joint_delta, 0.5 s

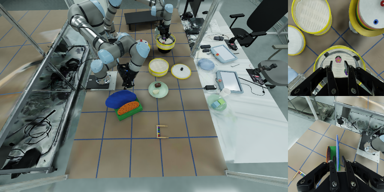R joints 43 -96 100 -86 -117 108, 285 -666 326, -46 -21 -86, -44 90 2, 30. L joints -105 -123 -70 -77 90 -240, 658 61 189, 0 1 -100, -71 71 0, 45. Camera 424 -1125 998, 0 49 -87, 100 -1 -1

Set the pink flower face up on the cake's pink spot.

R500500500500500500499 L503491479530500501500
